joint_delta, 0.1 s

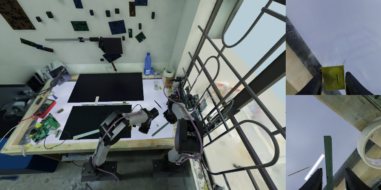R joints -6 92 60 -54 4 48, 281 -262 85, 5 -8 -100, -81 -58 0, 27. L joints -51 121 81 -50 0 -117, 241 -75 13, 0 0 -100, 92 -40 0, 27. Camera -92 -28 878, 62 -4 -79, -4 -100 2

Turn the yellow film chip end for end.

R500500500500500500501 L497491498486501503492
